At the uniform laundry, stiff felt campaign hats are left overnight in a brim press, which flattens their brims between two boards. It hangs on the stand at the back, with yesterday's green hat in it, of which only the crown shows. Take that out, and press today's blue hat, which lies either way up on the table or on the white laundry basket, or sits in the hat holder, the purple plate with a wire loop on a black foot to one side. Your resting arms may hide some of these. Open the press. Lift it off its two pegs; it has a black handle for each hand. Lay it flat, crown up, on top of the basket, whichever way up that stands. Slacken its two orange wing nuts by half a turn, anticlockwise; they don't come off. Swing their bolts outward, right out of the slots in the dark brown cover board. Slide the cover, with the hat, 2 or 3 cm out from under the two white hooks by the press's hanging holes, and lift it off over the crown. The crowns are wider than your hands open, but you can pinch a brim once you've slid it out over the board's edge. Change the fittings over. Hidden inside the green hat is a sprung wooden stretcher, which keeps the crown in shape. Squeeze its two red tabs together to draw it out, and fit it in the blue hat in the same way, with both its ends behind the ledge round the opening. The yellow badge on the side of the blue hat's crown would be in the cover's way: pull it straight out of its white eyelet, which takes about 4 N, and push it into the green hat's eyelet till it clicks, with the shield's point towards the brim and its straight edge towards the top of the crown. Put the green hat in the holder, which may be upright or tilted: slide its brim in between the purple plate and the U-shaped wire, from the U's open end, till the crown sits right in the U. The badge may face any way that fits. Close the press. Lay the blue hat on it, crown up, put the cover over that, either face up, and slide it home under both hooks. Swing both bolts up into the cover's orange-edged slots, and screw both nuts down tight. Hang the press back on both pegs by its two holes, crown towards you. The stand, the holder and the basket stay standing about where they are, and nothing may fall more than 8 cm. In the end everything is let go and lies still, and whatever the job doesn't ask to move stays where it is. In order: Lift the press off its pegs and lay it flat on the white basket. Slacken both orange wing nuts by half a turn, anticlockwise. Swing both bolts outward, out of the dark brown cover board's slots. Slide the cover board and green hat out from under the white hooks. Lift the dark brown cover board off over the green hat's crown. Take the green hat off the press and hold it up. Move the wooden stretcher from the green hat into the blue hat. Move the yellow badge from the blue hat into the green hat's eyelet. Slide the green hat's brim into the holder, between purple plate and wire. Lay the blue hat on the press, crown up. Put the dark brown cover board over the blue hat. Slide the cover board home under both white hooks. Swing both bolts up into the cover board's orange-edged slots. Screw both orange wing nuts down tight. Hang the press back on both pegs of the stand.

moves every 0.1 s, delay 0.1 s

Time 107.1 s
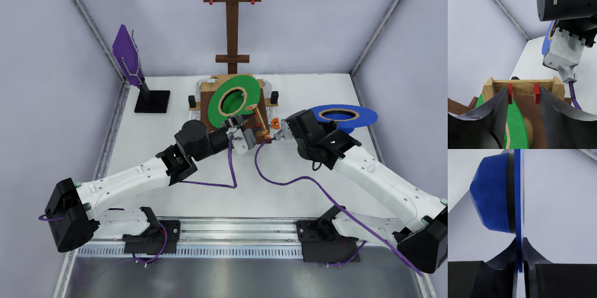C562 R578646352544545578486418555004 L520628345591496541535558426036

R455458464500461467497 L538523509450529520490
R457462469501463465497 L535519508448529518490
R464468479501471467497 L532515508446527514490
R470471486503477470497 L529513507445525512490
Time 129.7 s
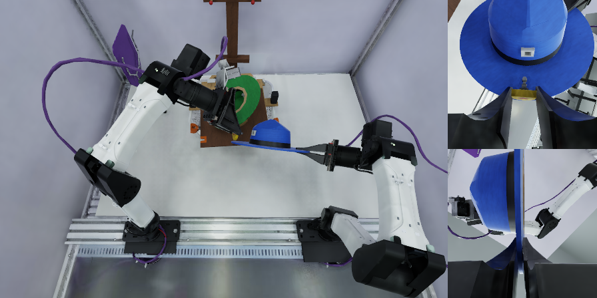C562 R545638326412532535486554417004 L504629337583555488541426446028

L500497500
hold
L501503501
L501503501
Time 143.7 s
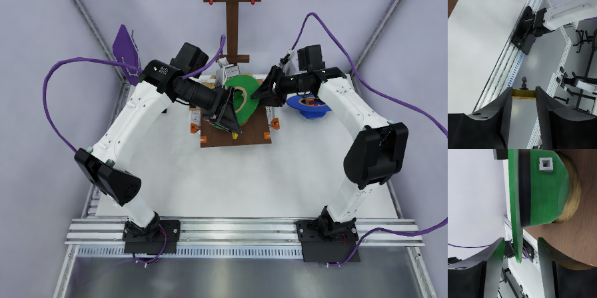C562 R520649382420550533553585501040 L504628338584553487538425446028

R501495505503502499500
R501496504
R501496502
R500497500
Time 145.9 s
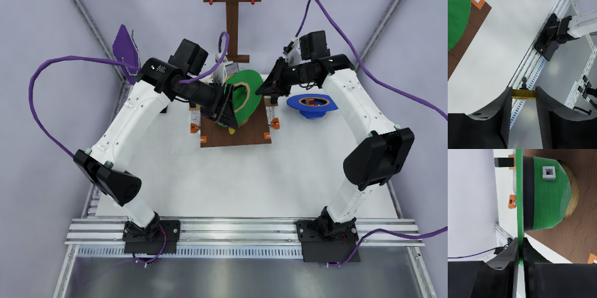C562 R521639381430559540566575504004 L502630344578563503550441436027

R521460417522497469497 L499505517517499513490
R526464417521497472497 L500506513513499510490
R529482420516497472497 L501505509508500507490
R531500424512497469497 L502503505505501504490
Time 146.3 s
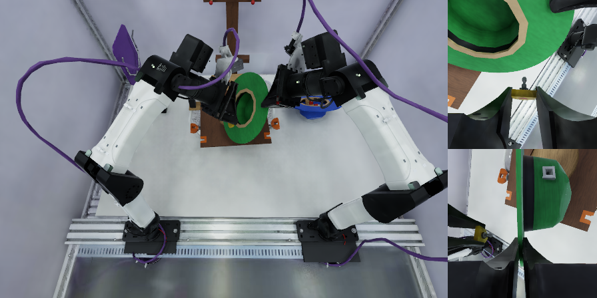C562 R523623354444564552582552525004 L502630348571569515556457429028

R534514431512494462497 L502501503503502503490
R537518436515492457497 L503501502503502502490
R538515456521490454497 L503501502502502502490
R538510473526489454497 L503502502502502502490
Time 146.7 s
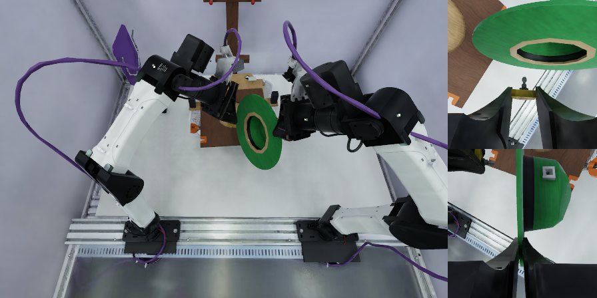C562 R528621329456571555588521543004 L501630348570570516557460428028

R536506496529491455497 L503501501
R532503510531492457497 L502501500
R528503518528495462497
R524504520525497466497
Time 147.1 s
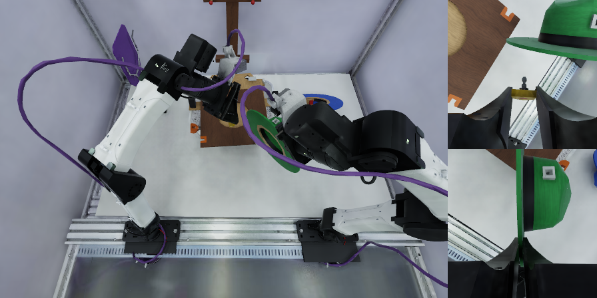C562 R533622321469569565580482557004 L502631349569570516556462427028

R519503518519498473497
R515501515516497478497
R512496516514492478497
R511491517514488477497
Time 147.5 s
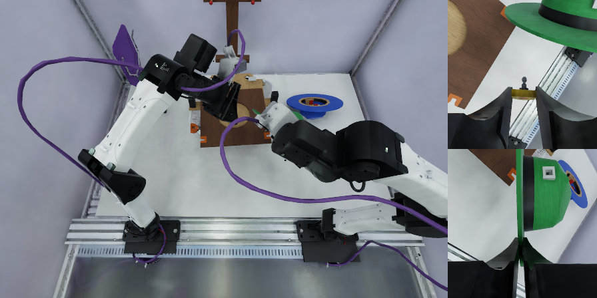C562 R538624325483563576565450557004 L502630349569571516556462426028

R510491523515485471497
R510495528517485466497
R501509530517488461497
R491520530516491460497
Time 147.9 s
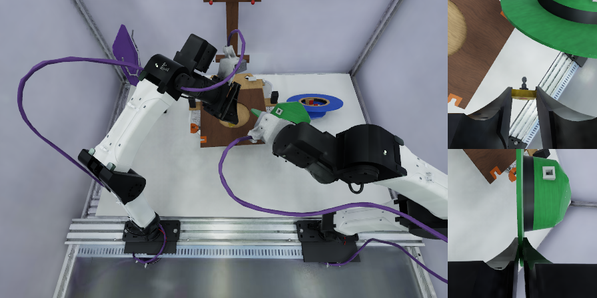C562 R540623329484559579541431559004 L502630349569571516556462426028

R471529520515491467497
R456535511513491475497
R453529502508491491497
R458520497504493505497
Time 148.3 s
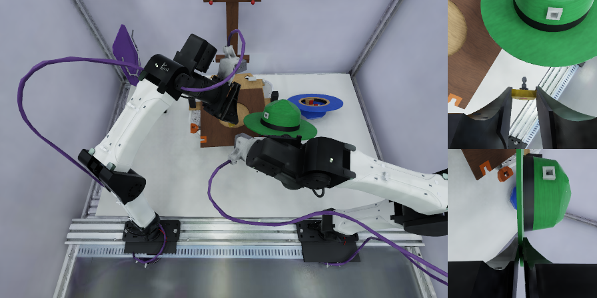C562 R533633333492555583509418556004 L502630349569571516556462426028

R475508500502498511497
R486504501501500510497
R493504501501501506497
R497504500501501503497
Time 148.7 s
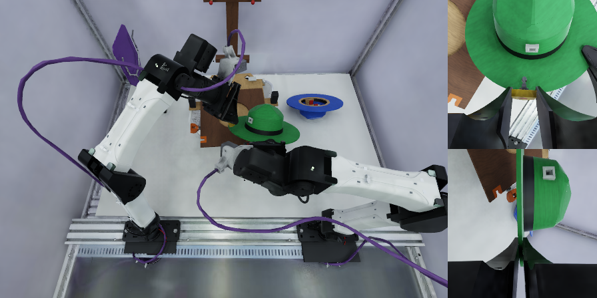C562 R524636332484553583512417555004 L502630349569571516556462426028

R500504500
R501504500
R501504500
R501503500
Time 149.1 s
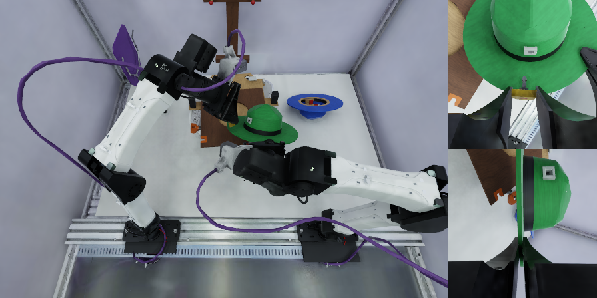C562 R524636332483553583513417555004 L502630349569571516556462426028

hold
hold
hold
R501499501
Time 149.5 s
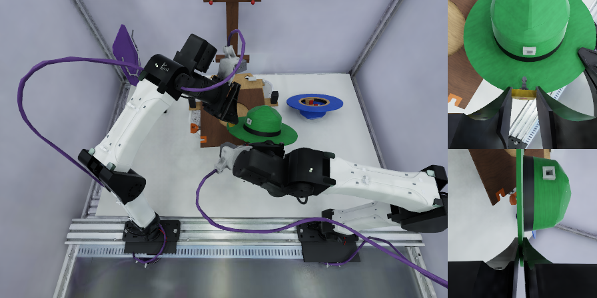C562 R524637332483553583513418555004 L502630349569571516556462426028

R501499501
R501499501
R501499501
R501499501
hold
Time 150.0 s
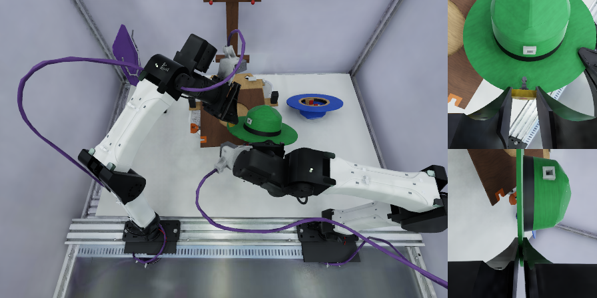C562 R524637332483552584514417554004 L502630349569571516556462426028

hold
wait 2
L506502503501499500490
L512504506501498501490
L518505507
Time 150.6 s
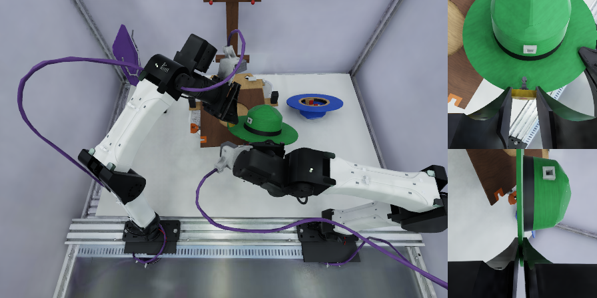C562 R524637332484552584514417554004 L502630349569571516556462426028

L522508509501498501490
L519509510501497501490
L515508510501497501490
L511505509502497501490
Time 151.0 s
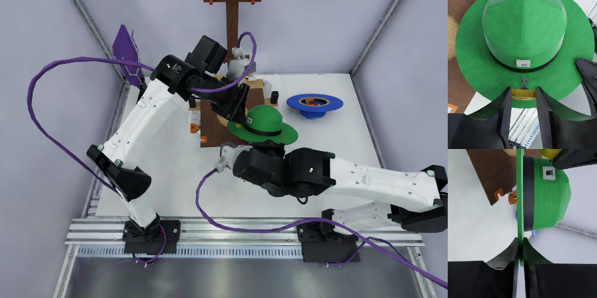C562 R524637332484552584514417554004 L508632349568571515556462426028

L509503508
L507503507
L505502506
L504502506
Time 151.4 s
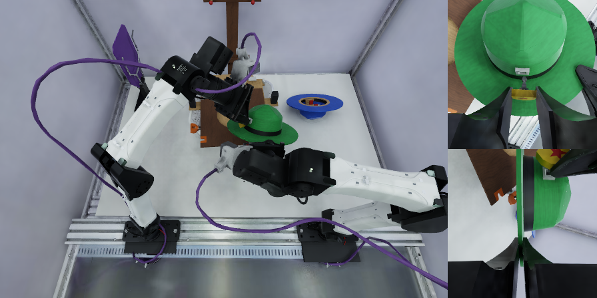C562 R524637332484552584514417554004 L510633350568571517556463426028

L503502506
L503502506
L503502506
L503502505
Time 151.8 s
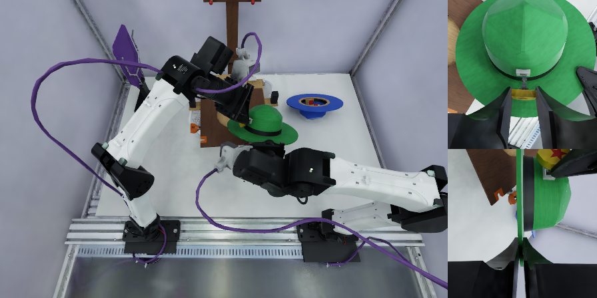C562 R524637332484552584514417554004 L510633350568572517557464426028

L502501503
hold
hold
hold
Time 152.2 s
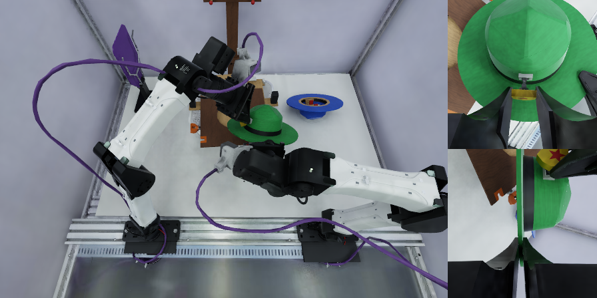C562 R524637332484552584514417554004 L511634351567572518558464427028

hold
L502500502
L505501503500500499490
L507502504
L508503504
L509504505501500498490
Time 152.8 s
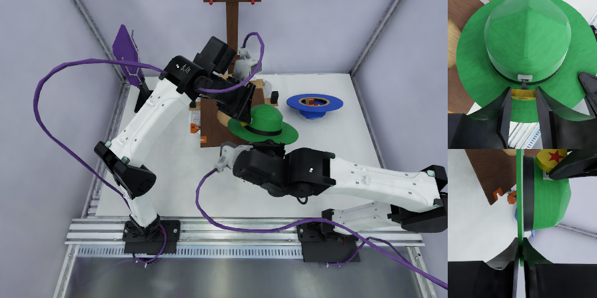C562 R524637332484551584514417554004 L512634351567572518558464427028

L509504505
L508505505
L509506505
R498502499 L508507504
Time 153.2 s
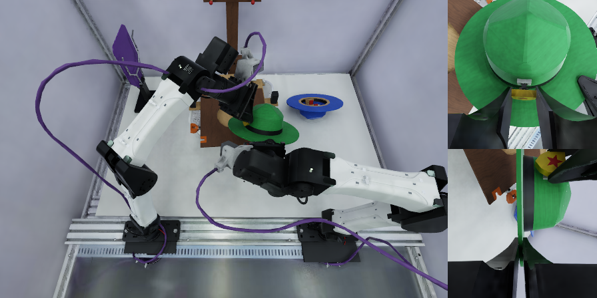C562 R524636333485551585514416553004 L513634352568571518558464427028

R498502499 L507507504
R498502499 L503506502
R498502499 L500505501
R498501499 L497503500
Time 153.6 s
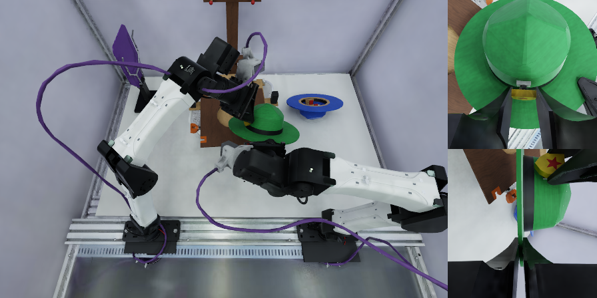C562 R524637333485551585514416553004 L514635352568571519558464427028

L494500499
L495498499
L495497499
L497498499
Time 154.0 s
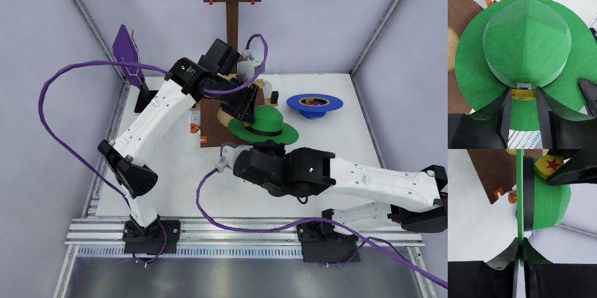C562 R524637332484552584514417554004 L514636352568571518558464427028

L498498499
L499498499
L498498499
L498498500
L497498500
L498498500
L498498500
L499498499
L499498499
L499498499
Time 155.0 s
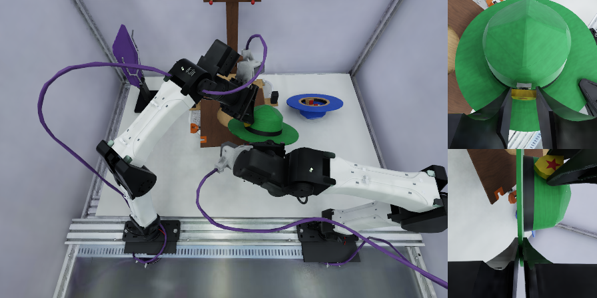C562 R524637332484552584514417554004 L514636352568571519558464427028

L499498499
L499498499
L500498499
hold
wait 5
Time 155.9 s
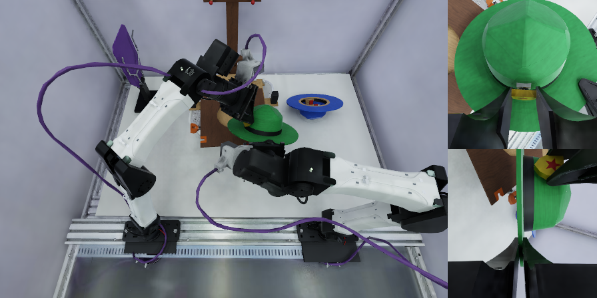C562 R524637332484552584514417554004 L514635352568571519558464427028

L499500497499500501517
L498501496498501501517
L487493491497500502516
L476485486495500503500
R499499501500500501497 L463475484489494501500
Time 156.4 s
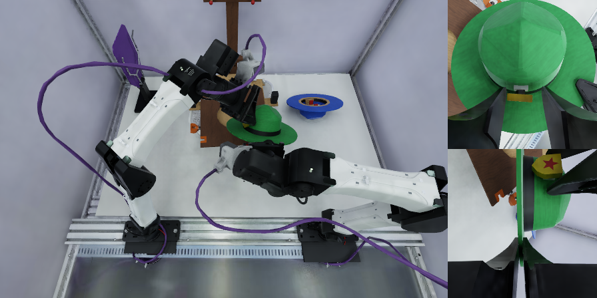C562 R523637332483552584514417554004 L513635351569570517556462426043

R495498501500498501497 L454468481483489498500
R476494506503490505497 L443475487473485490500
R458490511506482508497 L437484493465483482500
R456491519509478514497 L428494499460482475500
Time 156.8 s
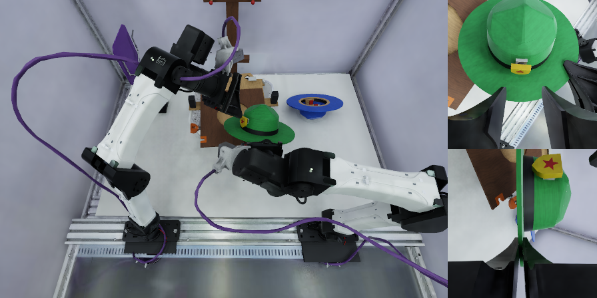C562 R520636333478551583513417554004 L500624351573566518560451436043

R462496525511476517497 L427501502458482471500
R476500528513478520497 L432501503460482467500
R482497529516478522497 L437497504463481465500
R484494524518478523497 L452493501466482469500
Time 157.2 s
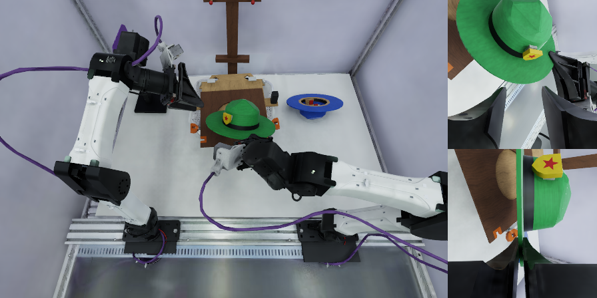C562 R512639339457541580513415551004 L474624357584550519554421472043

R486492521520479523497 L464489499469484473500
R488489516522479522497 L482488495474489480500
R491486512525479522497 L493490493477493485500
R494482507527479520497 L500495492482497490500
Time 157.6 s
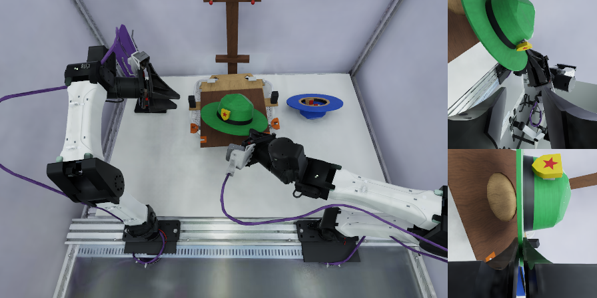C562 R512643346441525577519412543004 L461622360589536527538408496043

R497478502529479518497 L501499492486498493500
R495471497529480515497 L501501492488499495500
R494466493530482512497 L501503493489499496500
R492467493524486509497 L501503494490500497500
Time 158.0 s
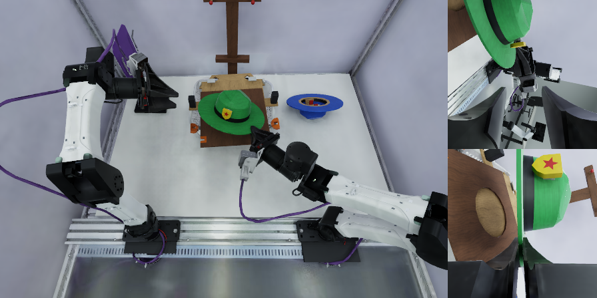C562 R513645350428501569524407527004 L460620360591532527533406502043

R493477495518489505497 L501503494490500497500
R496488496511493503497 L501504495490500497500
R499496497507495502497 L500504497492499498500
R499501497504497501497 L500504499494499499500
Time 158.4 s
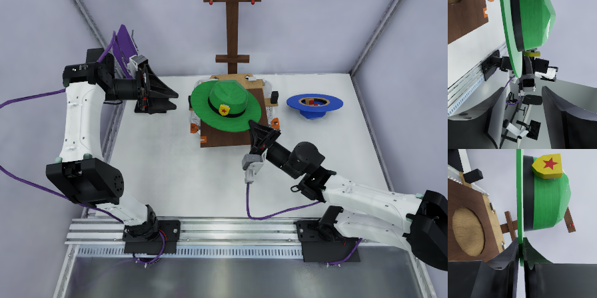C562 R511637349423487562528405515004 L461620358591532525531405506043

R500504498502498500497 L500503501497500500500
R501506499
R501507499 L500501502
R501506499 L500501503
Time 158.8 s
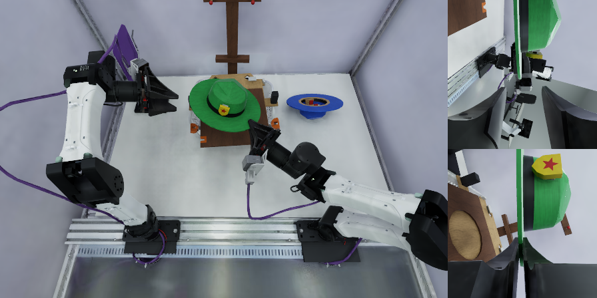C562 R511636348422485560528405512004 L461621357592532524530405512043

R501504500 L499501503
L500500502
hold
L500498500503500500500
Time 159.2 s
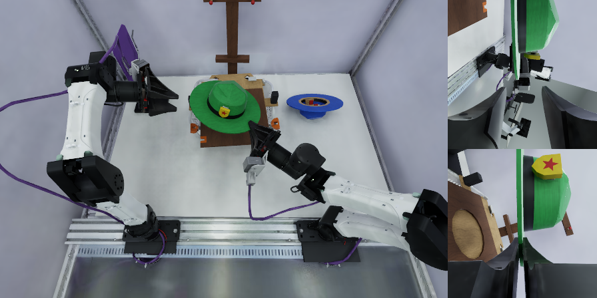C562 R511638348421485560528405512004 L461621358592532523530405513043

L500498500
hold
hold
hold
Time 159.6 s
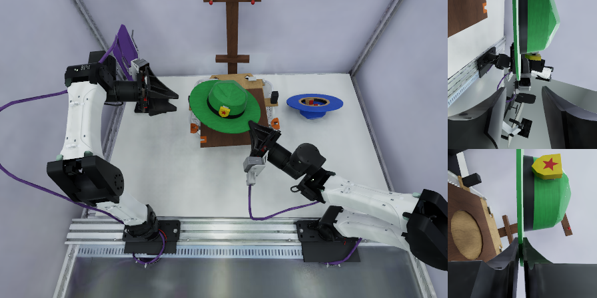C562 R511637348421484559528405512004 L460621358592532524530405512043

hold
hold
L500499498
L500499498
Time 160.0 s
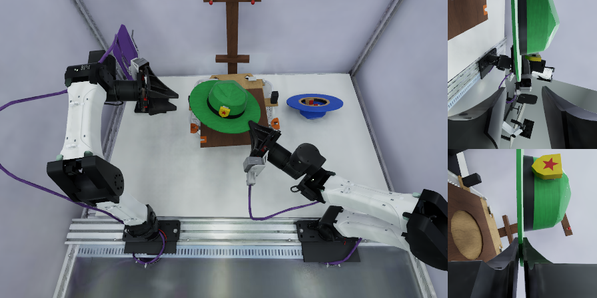C562 R511637348421484559528405512004 L460621359592532524530405511043

L500499498
hold
hold
hold
